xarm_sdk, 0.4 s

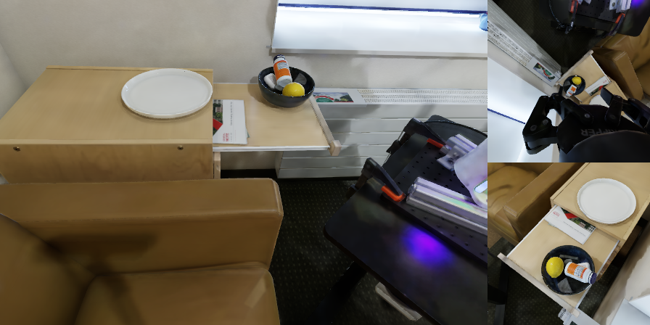R 373 -114 401, 15 10 -98, -10 99 9, 84. Camera 104 627 501, 48 -51 -71, -69 -72 6
arm.set_servo_cartesian([373.4, -113.9, 400.6, 174.8, 9.1, -175.2])
arm.set_gripper_position(846)

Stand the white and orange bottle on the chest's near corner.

arm.set_servo_cartesian([419.8, -107.5, 356.3, 174.9, 5.4, -182.2])
